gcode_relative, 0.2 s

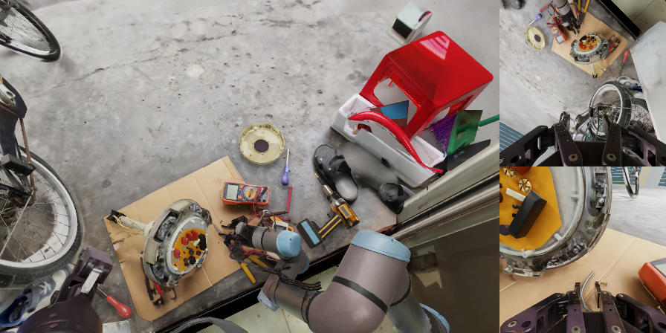R 566 80 27, 45 65 -61, 82 -57 1, 26. L 393 270 719, 62 26 -74, -64 72 -27, 57. Camera 302 50 1138, 41 -11 -91, -26 -97 0

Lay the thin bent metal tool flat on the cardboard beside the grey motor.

T1 G91 G1 X-0.5 Y0.3 Z-1.5 A0.0 B0.0 C0.0 S0.2
T2 G91 G1 X0.0 Y0.0 Z0.0 A0.0 B0.0 C0.0 S56.9
